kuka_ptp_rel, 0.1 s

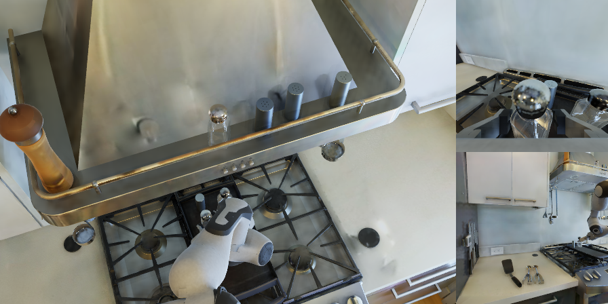R joints 14 29 -35 -124 116 128 -90, 610 -136 160, 76 38 -52, 44 -90 -3, 49. Camera -1 -2 1566, 50 -17 -85, -33 -94 -1

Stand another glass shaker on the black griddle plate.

PTP_REL {A1 -0.12, A2 0.53, A3 0.18, A4 0.11, A5 0.65, A6 -0.13, A7 -0.59}
GRIP(43.8)
